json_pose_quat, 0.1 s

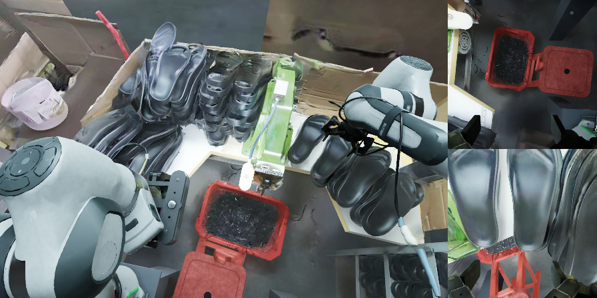R 575 -303 182, -17 8 -98, -47 -88 1, 89. L 235 163 361, 4 -19 -98, -100 -3 -4, 89. Camera 175 19 923, 40 7 -91, 18 -98 0
{"right": {"position": [0.575, -0.303, 0.182], "rotation": [0.020, -0.965, 0.244, 0.094], "gripper": 0.089}, "left": {"position": [0.235, 0.163, 0.361], "rotation": [0.052, 0.715, -0.693, 0.081], "gripper": 0.089}}

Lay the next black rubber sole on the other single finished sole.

{"right": {"position": [0.568, -0.297, 0.215], "rotation": [-0.002, -0.976, 0.216, 0.001]}, "left": {"rotation": [0.051, 0.715, -0.692, 0.081]}}
